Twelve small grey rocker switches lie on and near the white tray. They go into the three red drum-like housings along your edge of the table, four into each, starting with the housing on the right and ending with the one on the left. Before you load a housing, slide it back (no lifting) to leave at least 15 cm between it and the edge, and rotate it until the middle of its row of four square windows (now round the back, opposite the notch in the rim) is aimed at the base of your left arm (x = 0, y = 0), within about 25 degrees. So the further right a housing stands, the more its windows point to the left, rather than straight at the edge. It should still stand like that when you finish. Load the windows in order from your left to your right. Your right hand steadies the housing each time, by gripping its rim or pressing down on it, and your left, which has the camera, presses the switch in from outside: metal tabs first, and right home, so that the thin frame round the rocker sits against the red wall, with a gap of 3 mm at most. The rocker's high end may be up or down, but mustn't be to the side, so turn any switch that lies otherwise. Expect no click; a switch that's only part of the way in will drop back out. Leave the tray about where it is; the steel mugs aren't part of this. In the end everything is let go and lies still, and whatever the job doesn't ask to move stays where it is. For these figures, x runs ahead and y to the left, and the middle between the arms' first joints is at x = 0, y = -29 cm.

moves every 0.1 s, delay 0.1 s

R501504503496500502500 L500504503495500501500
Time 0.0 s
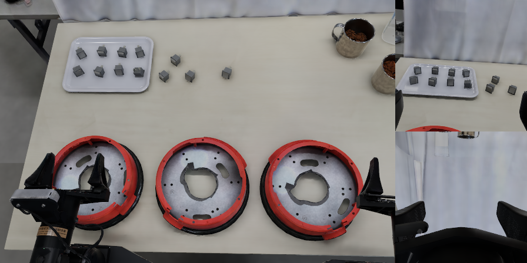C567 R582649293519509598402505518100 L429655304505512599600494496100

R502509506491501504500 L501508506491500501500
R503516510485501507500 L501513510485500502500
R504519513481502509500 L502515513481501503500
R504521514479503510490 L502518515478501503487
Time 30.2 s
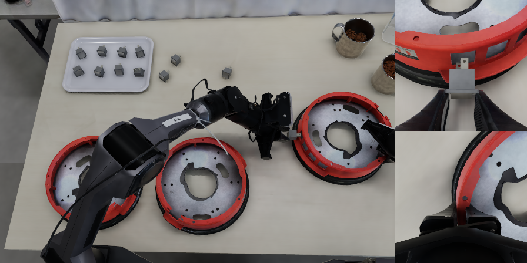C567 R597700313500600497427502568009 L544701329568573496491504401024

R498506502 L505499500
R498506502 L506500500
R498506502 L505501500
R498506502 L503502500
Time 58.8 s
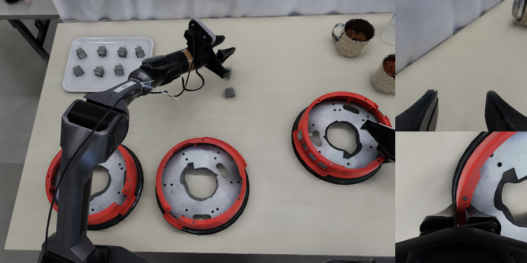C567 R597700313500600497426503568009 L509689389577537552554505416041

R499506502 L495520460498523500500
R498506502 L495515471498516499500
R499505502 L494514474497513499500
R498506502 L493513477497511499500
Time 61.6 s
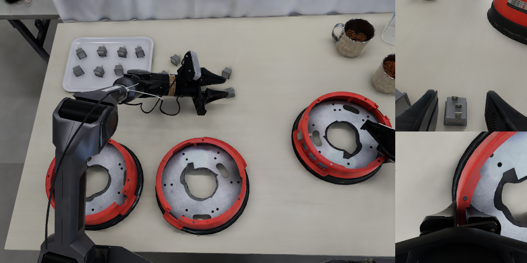C567 R597700313501600497426503567009 L506700365592536513515497401041

R499506502 L510513505507499501500
R498506502 L510513505505499501496
R498505502 L510511504503500501500
R499506502 L509509503
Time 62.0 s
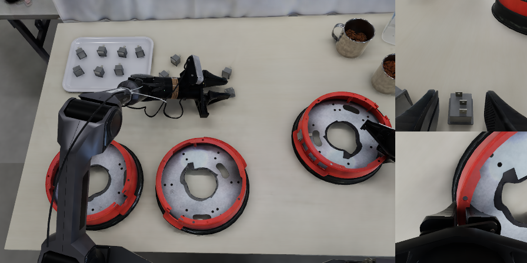C567 R597700313501600497426503567009 L508704366592535516516502401038

R499506502 L509508503
R499505502 L508507502
R499506502 L507508502
R498506502 L506508502
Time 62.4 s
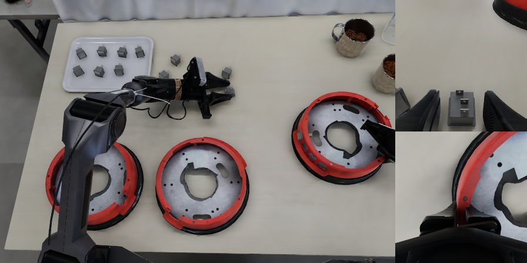C567 R597700313501600497426503567009 L510707366592535515516502401038

R498506502 L505507502
R499506502 L504505502
R499506502 L504502502
R498505502 L504501502
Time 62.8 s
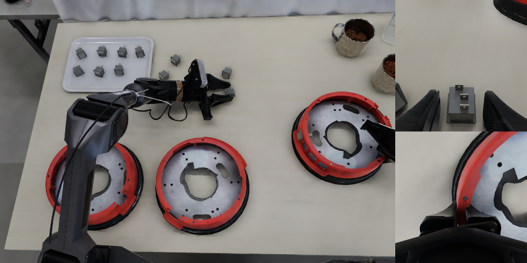C567 R597700313501600497426503567009 L510708366592535515516502401038

R498506502 L504500502
R499506502 L504500502
R499505502 L503500501
R499505502
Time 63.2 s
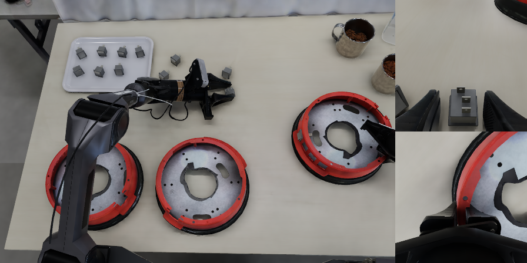C567 R597700313501600497426503567009 L511708367592536516516503401038

R499506502
R499506502
R499505502
R498506502
R498506502
R499505502
R498506502 L497498500
R498506502 L493495500
R499506502 L494495499500499500495
R499505502 L494496499501499500495
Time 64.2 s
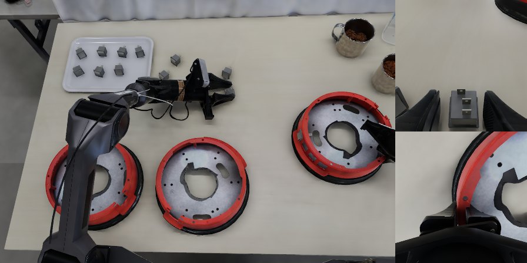C567 R597700313501600497426503567009 L511709366592536516516503401036

R499506502 L496495500
R499506502 L496494502
R498505502 L496493502
R498506502 L496493502
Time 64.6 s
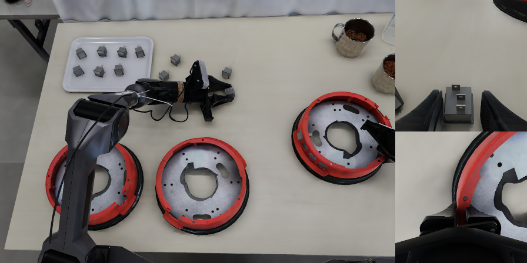C567 R597700313501600497426503567009 L510709366592536516516503401034

R499506502 L497494502500500500494
R499505502 L498497502500500500494
R498505502 L499499501500500500488
R499506502 L500499500500500500488
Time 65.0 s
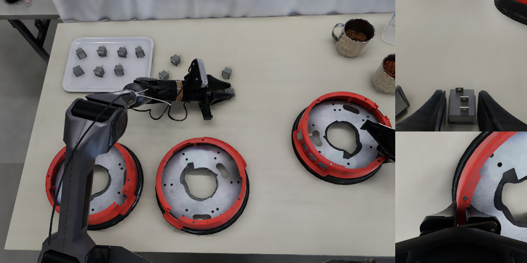C567 R597700313501600497426503567009 L510707366592536517516504401024

R499506502 L500500500500500500488
R499506502 L500500499500500500489
R498506502 L500500499500500500489
R498506502 L500500499500500500494
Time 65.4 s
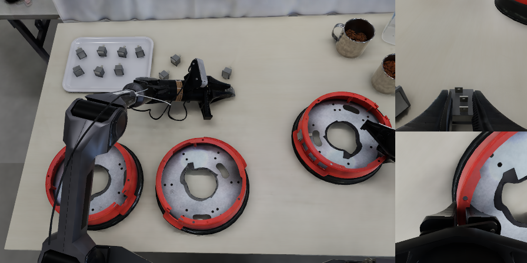C567 R597700313501600497426503567009 L510707366592536517516504401019

R499506502 L500500500500500500494
R499505502 L500496500500500500494
R498505502 L500492500500500500504
R498506502 L500483504502499501500
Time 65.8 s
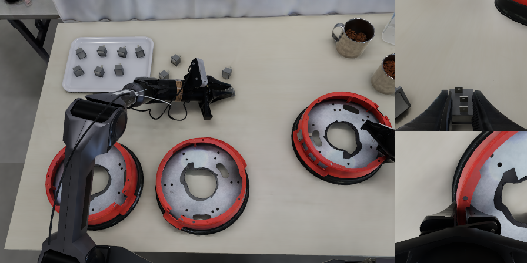C567 R597700313501600497426503567009 L510706366592536517516504401019

R499506502 L500477509504497502500
R499506502 L498478520509492505500
R499505502 L496482528513489508500
R498505502 L493488533515486510500
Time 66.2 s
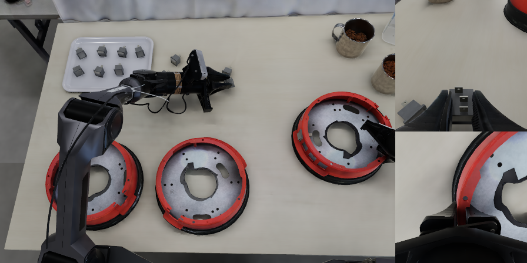C567 R597700313501600497426503567009 L508699372589538526522514404019

R498506502 L493491534516486511500
R499506502 L491493532516486512500
R499506502 L489494531515486513500
R498506502 L486494529514486515500
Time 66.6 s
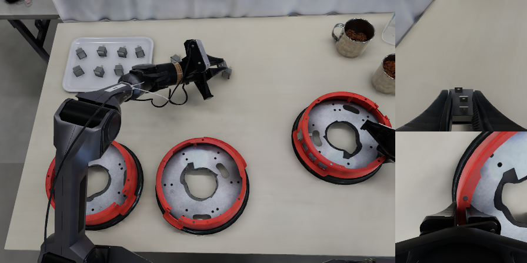C567 R597700313501600497426503567009 L504696384577543546533535412019

R498506502 L484495527512486516500
R499505502 L481496523511486517500
R499506502 L480496521509486518500
R499506502 L477497516507487519500
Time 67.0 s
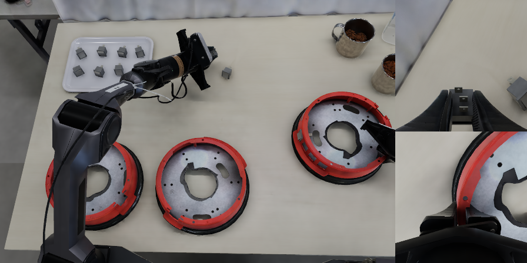C567 R597700313501600497426503567009 L497695392560550563537552423019

R498506502 L475498513505487520500
R499505502 L474499508503488521500
R499506502 L473501503501488521500
R499506502 L473503496497490522500
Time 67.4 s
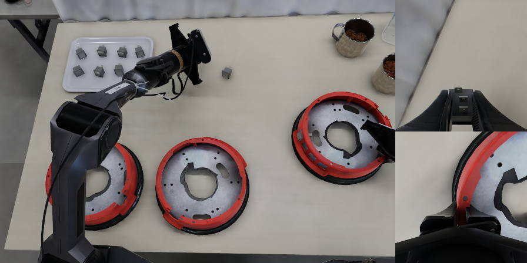C567 R597700313501600497426503567009 L487694396538559572534564431019

R498506502 L474504493496491521500
R499506502 L482504492495495516500
R499505502 L483506486491496515500
R498506502 L483505482490496516500
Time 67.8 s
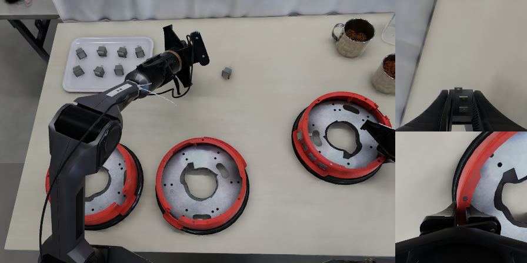C567 R597700313501600497426503567009 L478697393518569570526566429019

R498506502 L482504476488498518500
R499506502 L483505471486499519500
R499506502 L485506466484500517500
R498505502 L487506462483501516500
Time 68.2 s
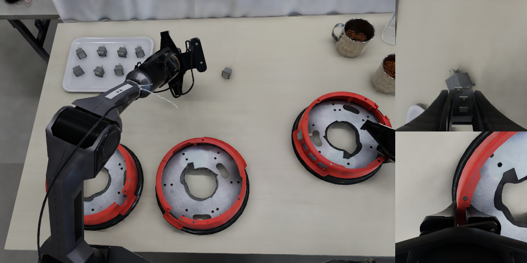C567 R597700313501600497426503567009 L471698384501581559515558420019

R498505502 L490506459481503515500
R499506502 L492507456480505514500
R499506502 L494507453479506512500
R499506502 L496506452479507511500
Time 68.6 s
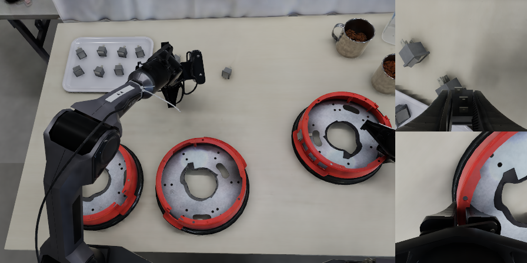C567 R597700313501600497426503567009 L468700370490591540504541409019

R498505502 L498504466485505507500
R498505502 L499505465484506506500
R499506502 L498507461482506506500
R499506502 L499505468486506505500
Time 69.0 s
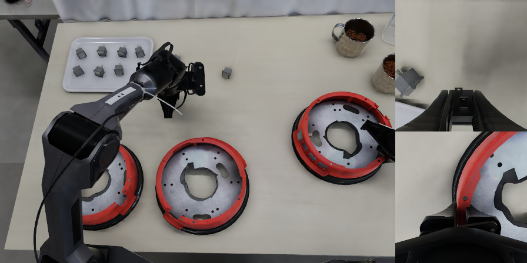C567 R597700313501600497426503567009 L467701360487596525498525403019

R499505502 L500506466485506505500
R498506502 L501506467485506504500
R499506502 L501506466485506504500
R499506502 L500505474489505503500
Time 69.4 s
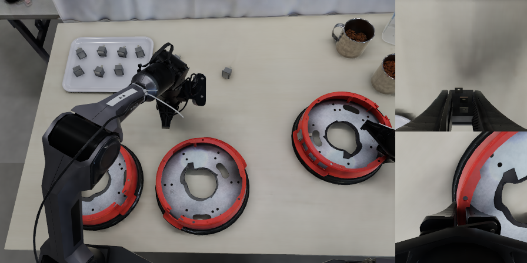C567 R597700313501600497426503567009 L467702350484598511492510401019

R498506502 L501508480492504502500
R498506502 L501510485493503502500
R499506502 L501511486494503502500
R499505502 L501512486494503502500
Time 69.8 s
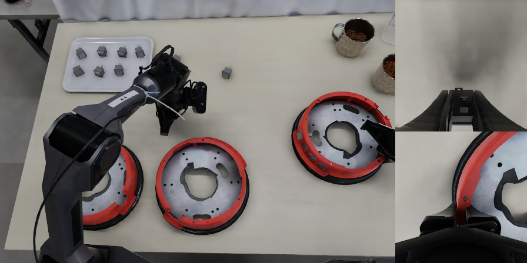C567 R597700313501600497426503567009 L467703346483598506489504401019

R498505502 L501513486494503502500
R499506502 L501512488494503502500
R498506502 L501513491495502502500
R498505502 L501515492496502502500
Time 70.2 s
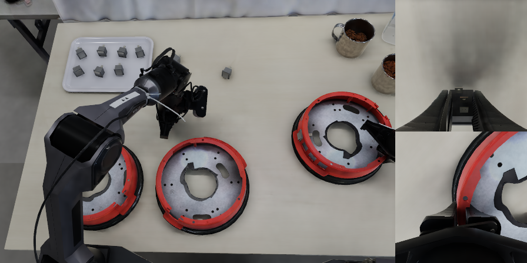C567 R597700313501600497426503567009 L467705344483599503487501401019

R499505502 L500513493497501502500
R499506502 L501512494497501501500
R499506502 L502511495
R498505502 L502510496
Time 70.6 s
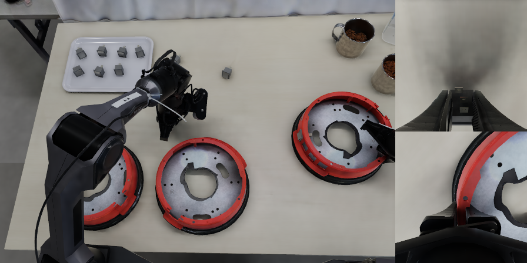C567 R597700313501600497426503567009 L467707343483598502487500401019

R498505502 L501509496
R498506502 L501508496498501501515
R499506502 L501508496498501501515
R498506502 L501508496498501501509
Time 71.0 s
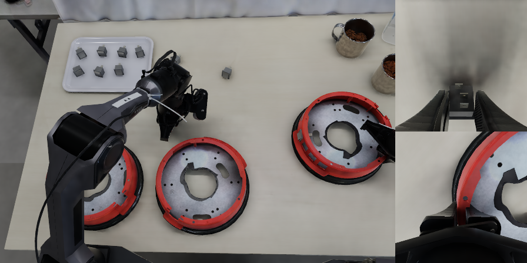C567 R597700313501600497426503567009 L467707343483598502487499401033

R499505502 L501506496
R499505502 L501504497
R498506502 L501502498
R499506502 L501500500
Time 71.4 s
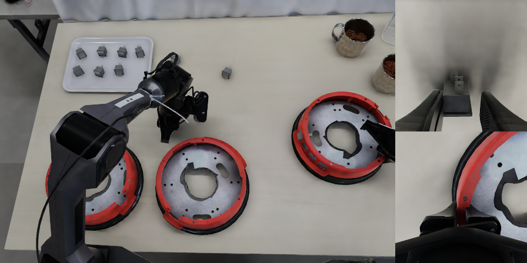C567 R597700313501600497426503567009 L467709342482598500487498401033

R499506502
R499505502
R499505502
R498506502
R498506502
R499505502
R499505502
R499506502
R498506502
R498506502
R499505502
R499505502
R498506502 L501493499
R498506502 L502486499
R499506502 L502478499
R499505502 L501470499500500499500
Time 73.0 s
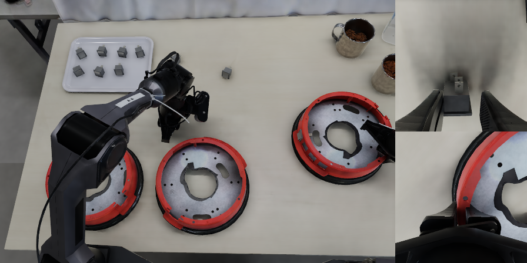C567 R597700313501600497426503567009 L467707342481598499486497401033

R498505502 L498469499496501492500
R498506502 L494472497493502485500
R499506502 L491481499492502479508
R499506502 L488489501493501477508
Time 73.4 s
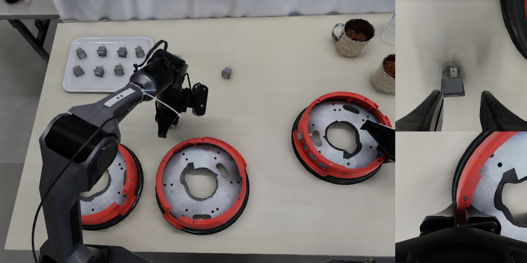C567 R597700313501600497426503567009 L468699342494600494483493402037

R498506502 L488494502495500477507
R498506502 L489497505498500476500
R499505502 L489498507501498477500
R499505502 L490498508502498480500
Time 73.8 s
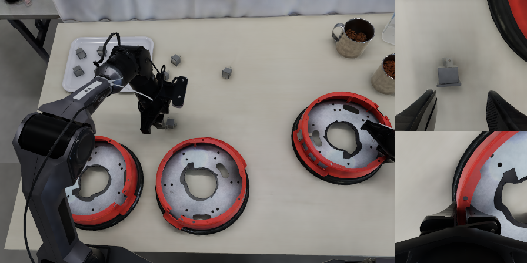C567 R597700313501600497426503567009 L464699342520597488482491402043

R499505502 L491498508503497484500
R499506502 L493497506503498489500
R499505502 L494499503502498492500
R498505502 L494501501501497494500
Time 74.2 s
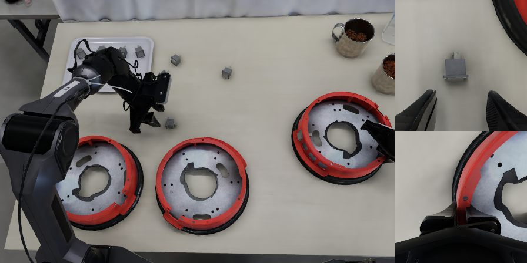C567 R597700313501600497426503567009 L462700343535593489483495402043

R498506502 L493502500501497494500
R499506502 L492503501501497494500
R499506502 L493502501501497496500
R498505502 L495500501501498498500
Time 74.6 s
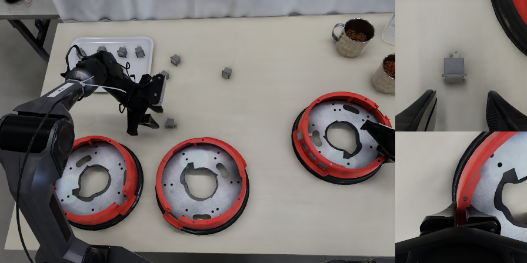C567 R597700313501600497426503567009 L461701343541591490484497401043

R498506502 L497500501
R499506502 L497500501
R499505502 L497500500
R498505502 L497499500
R498506502 L498499500
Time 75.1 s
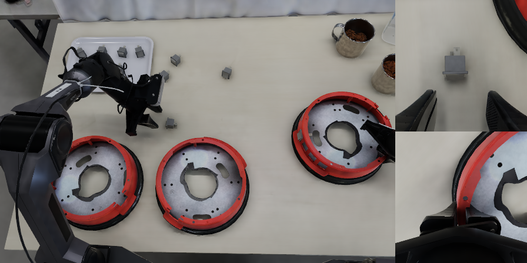C567 R597700313501600497426503567009 L460701343541591491485497401043

R498506502 L498499501
R499505502 L499498501
R499505502 L500498501
R499506502
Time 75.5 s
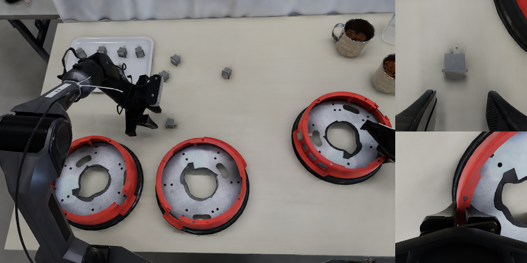C567 R597700313501600497426503567009 L460701343541591491485497401043

R498506502
R499505502
R499506502
R498506502 L505506501501498501500
R498505502 L509512502502497501500
R499505502 L511515503503497502500
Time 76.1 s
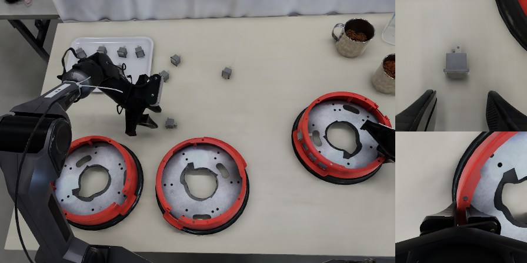C567 R597700313501600497426503567009 L460702344541591493487499401043

R499506502 L510511501
R498506502 L508512499500499501496
R499505502 L506514498
R499506502 L505516497
